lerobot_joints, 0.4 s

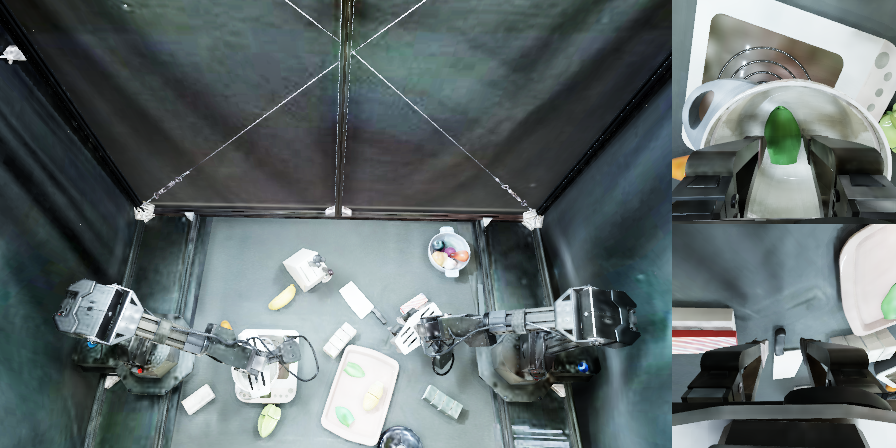R joints -8 -8 54 -26 20 -117, 79 -156 56, 21 39 -89, -69 71 15, 30. L joints -10 0 41 5 51 -33, -34 201 50, 8 1 -100, -95 -31 -8, 31. Camera -228 13 1254, 45 -1 -89, 2 -100 1
{"right_j1.pos": -8.3, "right_j2.pos": -8.3, "right_j3.pos": 54.1, "right_j4.pos": -25.6, "right_j5.pos": 20.4, "right_j6.pos": -117.3, "right_grip.pos": 46, "left_j1.pos": -9.9, "left_j2.pos": -0.3, "left_j3.pos": 41.2, "left_j4.pos": 5.5, "left_j5.pos": 50.9, "left_j6.pos": -32.8, "left_grip.pos": 48}

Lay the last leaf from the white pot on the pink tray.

{"right_j1.pos": -8.3, "right_j2.pos": -8.3, "right_j3.pos": 54.1, "right_j4.pos": -25.6, "right_j5.pos": 20.4, "right_j6.pos": -117.3, "right_grip.pos": 45, "left_j1.pos": -9.6, "left_j2.pos": 0.6, "left_j3.pos": 41.4, "left_j4.pos": 5.2, "left_j5.pos": 50.8, "left_j6.pos": -32.2, "left_grip.pos": 45}
